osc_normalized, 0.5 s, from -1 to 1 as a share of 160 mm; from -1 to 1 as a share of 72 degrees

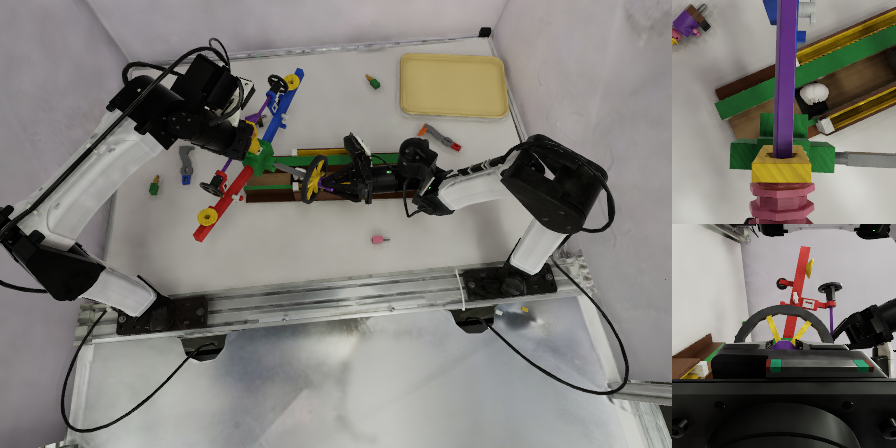R 210 -2 185, 2 100 -5, 3 5 100, 21. L 279 157 261, 35 -23 -91, -47 -88 4, 18. Camera -145 5 885, 36 -2 -93, -9 -100 -2

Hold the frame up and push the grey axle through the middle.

[-0.001, -0.001, -0.011, 0.000, 0.001, 0.006, 1.00, 0.026, 0.063, -0.011, 0.022, -0.017, 0.015, 1.00]
